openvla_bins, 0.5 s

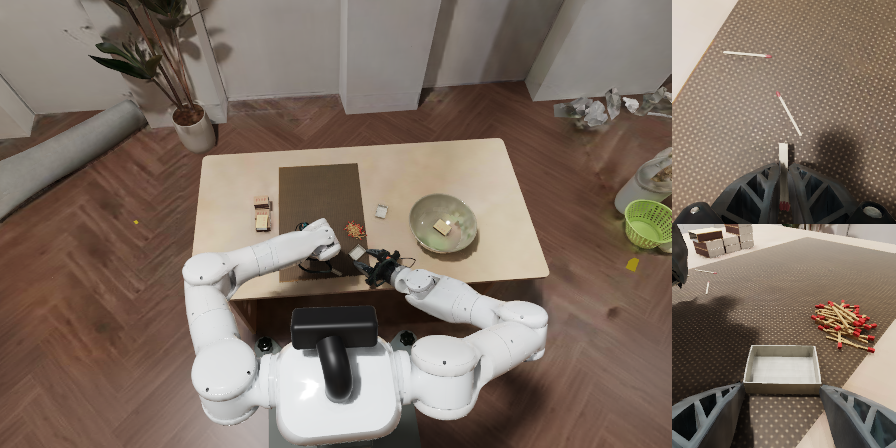R 87 111 1374, -62 -31 72, 70 -62 35, 49. L -83 99 1347, -18 21 96, 84 -47 26, 4. Camera 1262, -1 -49 -87

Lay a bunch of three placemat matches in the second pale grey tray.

128 128 128 128 128 128 141 159 124 128 128 162 190 3
